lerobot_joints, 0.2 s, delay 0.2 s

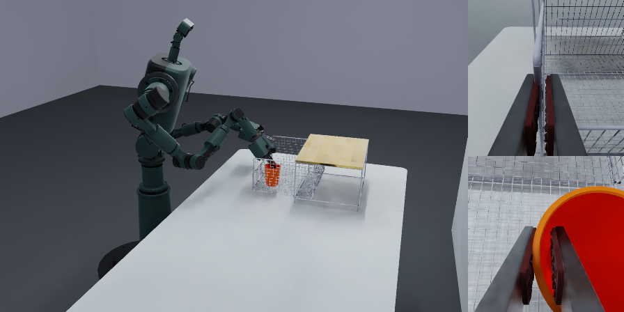R joints 143 -117 43 75 -29 -104 -123, 616 -152 100, 58 -24 -78, -29 -95 8, 8. L joints -81 -121 143 -111 62 41 -18, 609 72 147, 91 -28 -30, -29 -96 0, 3. Base. Camera 499 -2085 855, -3 94 -34, 100 3 0
{"right_j1.pos": 142.7, "right_j2.pos": -117.0, "right_j3.pos": 43.4, "right_j4.pos": 74.9, "right_j5.pos": -28.6, "right_j6.pos": -104.5, "right_j7.pos": -123.0, "right_grip.pos": 9, "left_j1.pos": -80.6, "left_j2.pos": -121.4, "left_j3.pos": 143.1, "left_j4.pos": -110.7, "left_j5.pos": 61.7, "left_j6.pos": 40.6, "left_j7.pos": -17.8, "left_grip.pos": 3, "forward.pos": 0.0, "left.pos": 0.0, "turn_left.pos": 0.0}

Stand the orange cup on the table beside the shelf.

{"right_j1.pos": 143.7, "right_j2.pos": -117.6, "right_j3.pos": 43.8, "right_j4.pos": 75.9, "right_j5.pos": -28.3, "right_j6.pos": -106.5, "right_j7.pos": -123.7, "right_grip.pos": 0, "left_j1.pos": -80.6, "left_j2.pos": -121.4, "left_j3.pos": 143.1, "left_j4.pos": -110.7, "left_j5.pos": 61.7, "left_j6.pos": 40.6, "left_j7.pos": -17.8, "left_grip.pos": 0, "forward.pos": 0.0, "left.pos": 0.0, "turn_left.pos": 0.0}
